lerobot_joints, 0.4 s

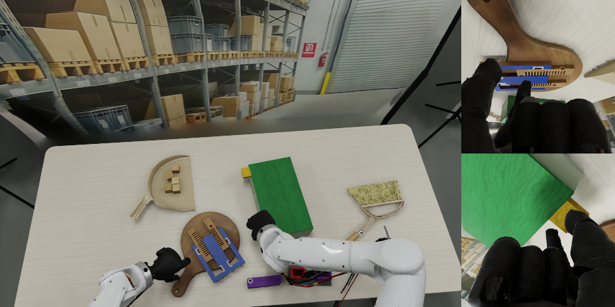R joints -18 -55 -19 -102 -33 38 27, 452 -69 102, -3 15 -99, -99 -13 1, 23, tips 14 -121 202, 16 -154 195, -3 -123 128, 10 -123 116, 29 -121 107. L joints 107 -26 -77 -107 53 -32 -1, 334 219 105, -20 -40 -89, 87 -50 3, 37, tips -9 120 223, -7 165 205, -14 122 126, 0 125 114, 14 123 106. Camera 61 51 1369, 49 -2 -87, -7 -100 -1
{"right_j1.pos": -17.9, "right_j2.pos": -54.9, "right_j3.pos": -19.0, "right_j4.pos": -102.5, "right_j5.pos": -33.0, "right_j6.pos": 38.3, "right_j7.pos": 27.4, "right_grip.pos": 24, "right_thumb_x.pos": 14.3, "right_thumb_y.pos": -121.0, "right_thumb_z.pos": 201.7, "right_index_x.pos": 15.8, "right_index_y.pos": -153.9, "right_index_z.pos": 195.4, "right_middle_x.pos": -3.3, "right_middle_y.pos": -123.0, "right_middle_z.pos": 127.8, "right_ring_x.pos": 9.8, "right_ring_y.pos": -123.1, "right_ring_z.pos": 116.3, "right_little_x.pos": 29.3, "right_little_y.pos": -120.9, "right_little_z.pos": 107.2, "left_j1.pos": 107.2, "left_j2.pos": -26.1, "left_j3.pos": -76.6, "left_j4.pos": -107.5, "left_j5.pos": 53.4, "left_j6.pos": -32.2, "left_j7.pos": -1.2, "left_grip.pos": 41, "left_thumb_x.pos": -9.5, "left_thumb_y.pos": 119.8, "left_thumb_z.pos": 223.1, "left_index_x.pos": -6.8, "left_index_y.pos": 164.8, "left_index_z.pos": 205.1, "left_middle_x.pos": -13.9, "left_middle_y.pos": 122.4, "left_middle_z.pos": 125.7, "left_ring_x.pos": -0.3, "left_ring_y.pos": 125.0, "left_ring_z.pos": 114.2, "left_little_x.pos": 14.2, "left_little_y.pos": 123.2, "left_little_z.pos": 105.6}

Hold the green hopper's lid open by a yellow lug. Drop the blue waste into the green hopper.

{"right_j1.pos": -17.7, "right_j2.pos": -54.6, "right_j3.pos": -19.3, "right_j4.pos": -102.8, "right_j5.pos": -33.2, "right_j6.pos": 38.4, "right_j7.pos": 27.5, "right_grip.pos": 24, "right_thumb_x.pos": 14.4, "right_thumb_y.pos": -120.9, "right_thumb_z.pos": 201.7, "right_index_x.pos": 15.7, "right_index_y.pos": -153.9, "right_index_z.pos": 195.5, "right_middle_x.pos": -3.3, "right_middle_y.pos": -123.0, "right_middle_z.pos": 127.8, "right_ring_x.pos": 9.8, "right_ring_y.pos": -123.1, "right_ring_z.pos": 116.3, "right_little_x.pos": 29.3, "right_little_y.pos": -120.9, "right_little_z.pos": 107.2, "left_j1.pos": 93.2, "left_j2.pos": -34.5, "left_j3.pos": -65.0, "left_j4.pos": -104.2, "left_j5.pos": 64.0, "left_j6.pos": -39.8, "left_j7.pos": -5.1, "left_grip.pos": 44, "left_thumb_x.pos": -9.3, "left_thumb_y.pos": 119.8, "left_thumb_z.pos": 223.0, "left_index_x.pos": -6.8, "left_index_y.pos": 164.7, "left_index_z.pos": 205.1, "left_middle_x.pos": -13.9, "left_middle_y.pos": 122.4, "left_middle_z.pos": 125.7, "left_ring_x.pos": -0.3, "left_ring_y.pos": 125.0, "left_ring_z.pos": 114.2, "left_little_x.pos": 14.2, "left_little_y.pos": 123.2, "left_little_z.pos": 105.6}
